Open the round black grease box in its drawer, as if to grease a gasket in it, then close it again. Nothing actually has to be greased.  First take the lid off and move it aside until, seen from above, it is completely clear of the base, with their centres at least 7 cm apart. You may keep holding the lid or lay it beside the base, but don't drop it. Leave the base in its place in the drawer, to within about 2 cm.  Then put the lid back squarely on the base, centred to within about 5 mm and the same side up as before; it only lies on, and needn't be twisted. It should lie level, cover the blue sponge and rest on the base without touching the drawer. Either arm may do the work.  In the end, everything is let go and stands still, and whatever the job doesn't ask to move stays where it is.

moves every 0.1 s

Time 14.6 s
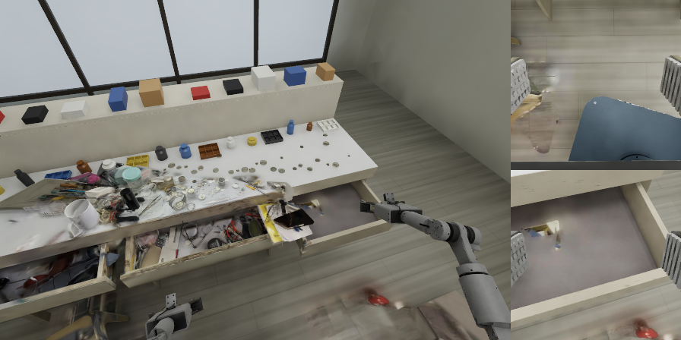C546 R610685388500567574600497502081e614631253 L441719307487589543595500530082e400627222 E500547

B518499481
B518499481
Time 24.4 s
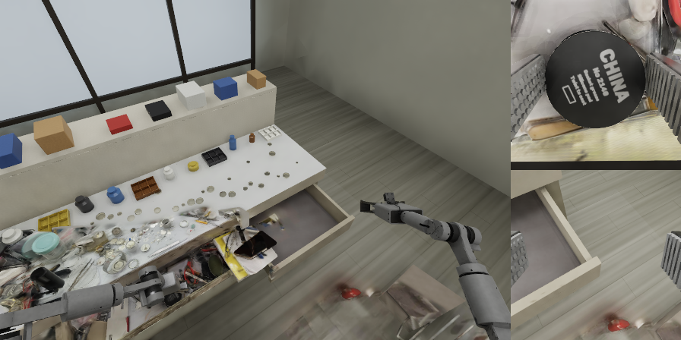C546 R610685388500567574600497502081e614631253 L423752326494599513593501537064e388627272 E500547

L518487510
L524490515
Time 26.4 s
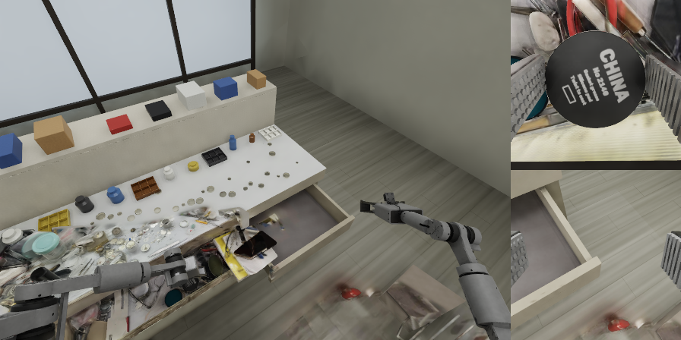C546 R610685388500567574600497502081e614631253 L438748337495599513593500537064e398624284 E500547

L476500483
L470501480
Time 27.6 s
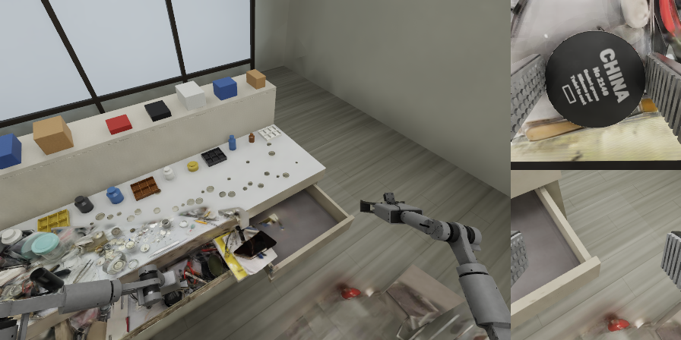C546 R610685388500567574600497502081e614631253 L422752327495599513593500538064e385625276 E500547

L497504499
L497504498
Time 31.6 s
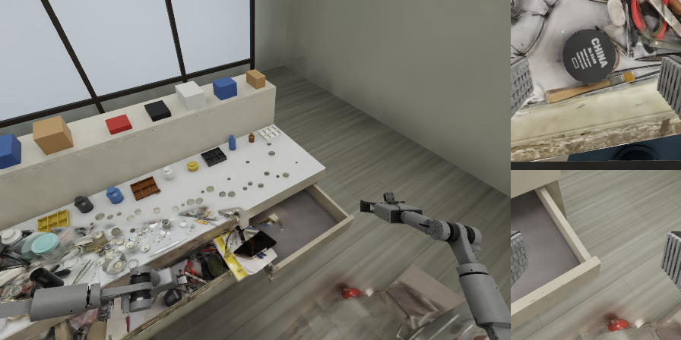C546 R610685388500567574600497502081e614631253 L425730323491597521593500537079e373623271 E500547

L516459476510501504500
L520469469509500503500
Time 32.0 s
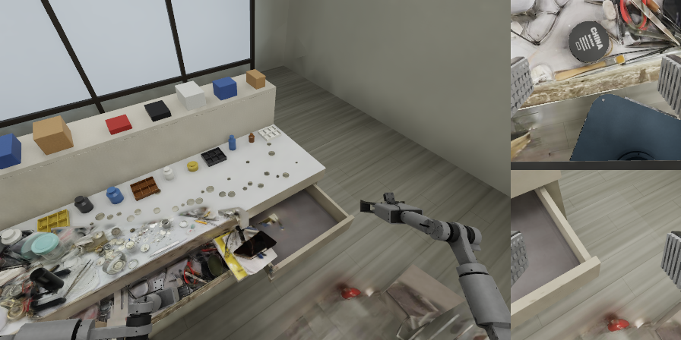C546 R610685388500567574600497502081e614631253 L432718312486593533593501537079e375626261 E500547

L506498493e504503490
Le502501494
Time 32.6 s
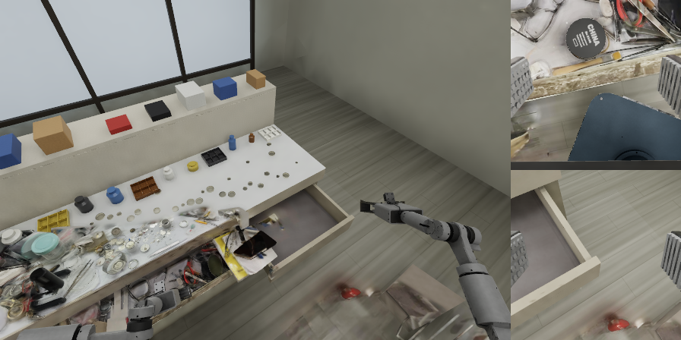C546 R610685388500567574600497502081e614631253 L431717312486593534593500537079e376626259 E500547

hold
hold
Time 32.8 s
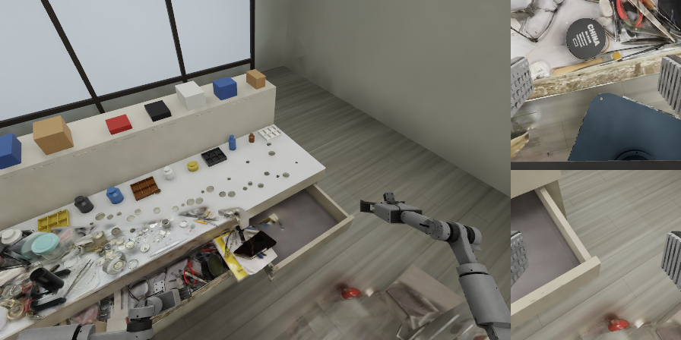C546 R610685388500567574600497502081e614631253 L431717312486593534593500537079e376626259 E500547

hold
hold
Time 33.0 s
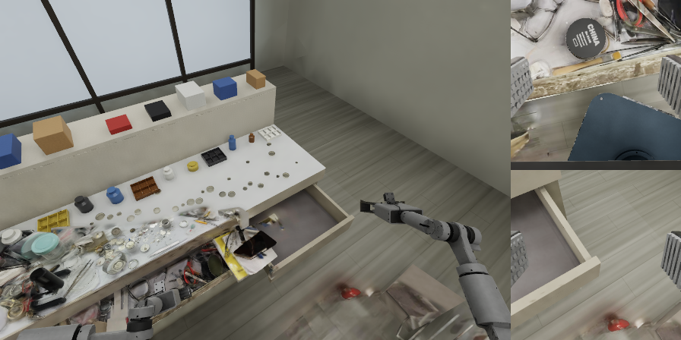C546 R610685388500567574600497502081e614631253 L431717312486593534593500537079e376626259 E500547

hold
hold
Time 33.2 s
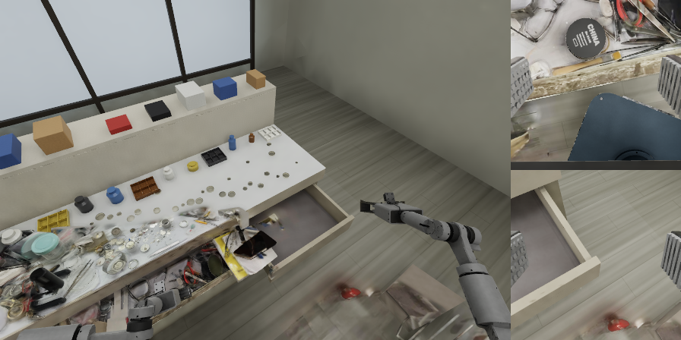C546 R610685388500567574600497502081e614631253 L431717312486593534593500537079e376626259 E500547

hold
hold
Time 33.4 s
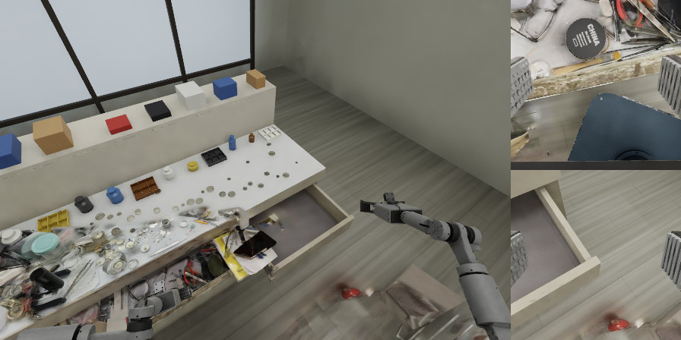C546 R610685388500567574600497502081e614631253 L431717312486593534593500537079e376626259 E500547

done
